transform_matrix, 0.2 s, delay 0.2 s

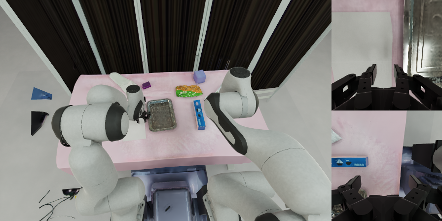R 324 -243 312, -1 -1 -100, -100 -3 1, 85. L 477 174 64, -1 -1 -100, 5 -100 1, 33. Camera -104 45 1101, 53 -3 -85, -6 -100 -1
right matrix: 0.035 -0.999 -0.008 0.324 -0.999 -0.035 -0.012 -0.243 0.012 0.008 -1.000 0.312; gripper: 0.085
left matrix: 0.999 0.052 -0.014 0.477 0.052 -0.999 -0.010 0.174 -0.014 0.009 -1.000 0.064; gripper: 0.033

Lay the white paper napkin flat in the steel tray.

left matrix: 0.997 0.081 -0.007 0.481 0.081 -0.997 -0.005 0.169 -0.007 0.004 -1.000 0.021
